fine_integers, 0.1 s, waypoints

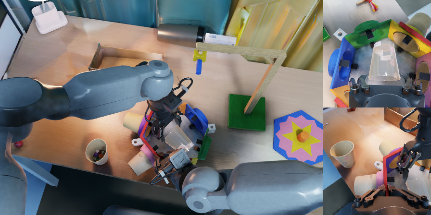R 391 53 107, 40 46 -79, 76 -65 0, 8. L 484 21 66, -15 -23 -96, -85 53 0, 72. Camera 120 -13 1089, 40 7 -91, 18 -98 0
39126,5329,10667,-25004,-11436,-8471,793,48421,2103,6613,13993,-25280,1976,7237

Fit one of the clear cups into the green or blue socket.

39411,6135,10588,-25327,-10776,-8655,0,48431,2569,6602,16250,-24007,2232,3114
